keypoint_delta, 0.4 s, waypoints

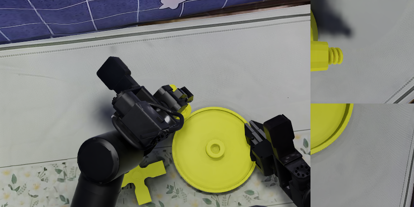R 217 1057 157, -31 71 64, 90 0 44, 6. L 48 961 194, 36 89 28, 63 -45 63, 41. Camera 1087, 0 98 20, 100 0 0

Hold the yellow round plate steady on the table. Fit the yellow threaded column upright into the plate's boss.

R500500500505500503495500497 L514496490516506432577465475
